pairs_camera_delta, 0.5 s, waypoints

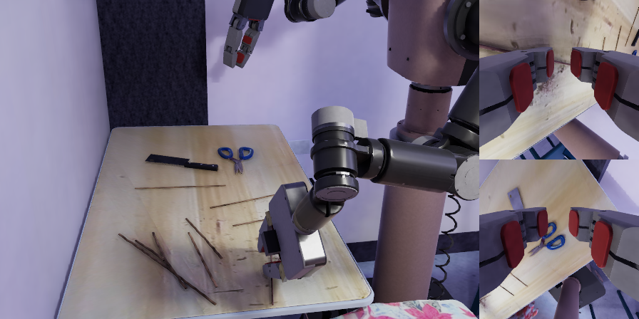R -19 -294 1625, -32 87 37, 56 -14 82, 37. L 61 206 1089, -17 41 90, -18 -91 38, 35. Camera 659, 0 -91 -41

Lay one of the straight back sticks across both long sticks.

R: position x=+0 y=+0 z=+1 rotation rx=+0.0 ry=+0.4 rz=+0.2 grip=-3 | L: position x=-1 y=-46 z=-20 rotation rx=-0.4 ry=+0.2 rz=-0.4 grip=+2
